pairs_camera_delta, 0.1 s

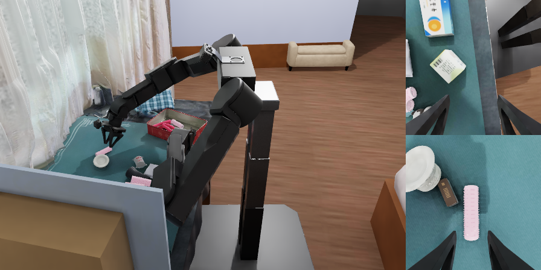R -426 38 1706, -33 92 22, -72 -40 57, 39. L -61 118 1454, 7 65 75, 95 18 -25, 61. Base. Camera 1035, 0 -83 -56

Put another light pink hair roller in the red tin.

R: position x=-3 y=+5 z=+1 rotation rx=+0.0 ry=+0.0 rz=+0.1 grip=+1 | L: position x=+0 y=+0 z=+0 grip=+1 | base forward=+0 left=+0 turn_left=+0.0
